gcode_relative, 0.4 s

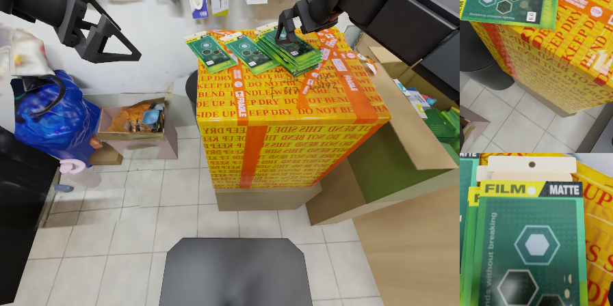R 749 -141 51, 50 32 -81, 53 -85 0, 99. L 569 227 131, 40 -53 -74, -80 -59 -1, 99. Base. Camera 219 26 327, 50 0 -87, 1 -100 0

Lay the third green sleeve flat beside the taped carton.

T1 G91 G1 X-2.1 Y0.0 Z-6.9 A0.0 B0.6 C0.0 S100.0
